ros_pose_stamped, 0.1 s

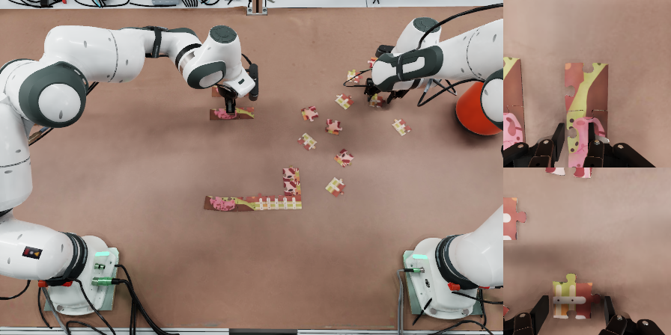R 561 -427 14, -1 0 -100, -14 -99 0, 66. L 524 96 13, -4 0 -100, -100 -3 4, 30. Camera -87 6 1038, 35 2 -94, 1 -100 -2
right_pose: {position: {x: 0.5610, y: -0.4271, z: 0.0143}, orientation: {x: -0.998, y: 0.069, z: 0.005, w: 0.000}}
right_gripper: {position: 0.0661}
left_pose: {position: {x: 0.5239, y: 0.0963, z: 0.0134}, orientation: {x: 0.717, y: -0.697, z: -0.013, w: 0.016}}
left_gripper: {position: 0.0298}

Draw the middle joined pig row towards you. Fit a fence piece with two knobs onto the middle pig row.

right_pose: {position: {x: 0.5651, y: -0.4279, z: 0.0086}, orientation: {x: -0.998, y: 0.069, z: 0.002, w: 0.000}}
right_gripper: {position: 0.0653}
left_pose: {position: {x: 0.5237, y: 0.0963, z: 0.0136}, orientation: {x: 0.717, y: -0.697, z: -0.013, w: 0.016}}
